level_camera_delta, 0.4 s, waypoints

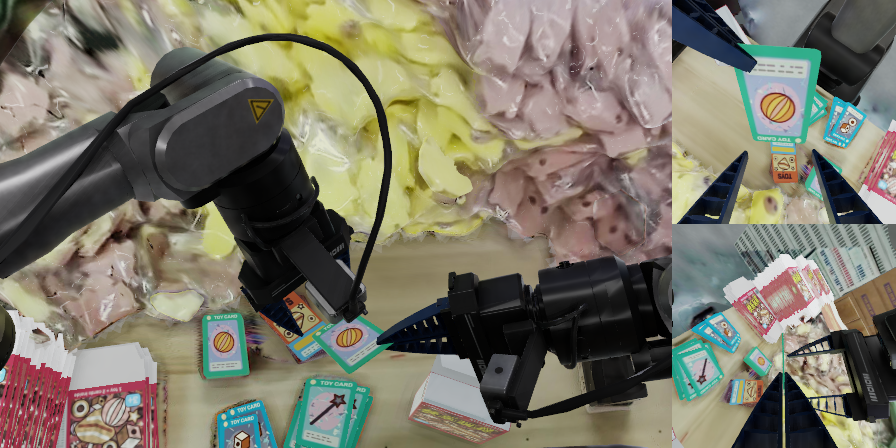R 55 632 157, -91 42 -7, -39 -75 53, 1. L -18 674 204, 31 88 -37, -77 0 -64, 63. Camera 906, 0 91 41, 100 0 0

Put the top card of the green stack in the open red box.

R517503488482519496499 L482541519516498515494
